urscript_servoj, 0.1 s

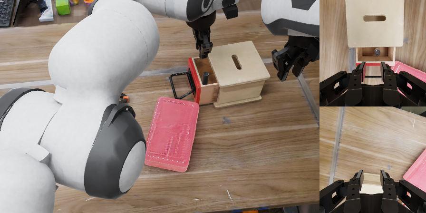R joints 21 -1 -33 -126 -1 125 108, 516 -363 254, -1 0 -100, -26 97 0, 32. L joints -28 53 -6 -55 -1 113 9, 675 -190 189, 3 -13 -99, -100 -8 -2, 29. Camera 12 3 883, 57 -7 -82, -12 -99 0
servoj([0.3683, -0.0110, -0.5840, -2.1947, -0.0090, 2.1829, 1.8884]) # right
rq_move(159) # right
servoj([-0.4949, 0.9258, -0.1068, -0.9517, -0.0124, 1.9769, 0.1551]) # left
rq_move(168) # left

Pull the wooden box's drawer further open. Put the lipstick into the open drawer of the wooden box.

servoj([-0.4902, 0.8961, -0.1112, -1.0131, -0.0169, 1.9969, 0.1530]) # left
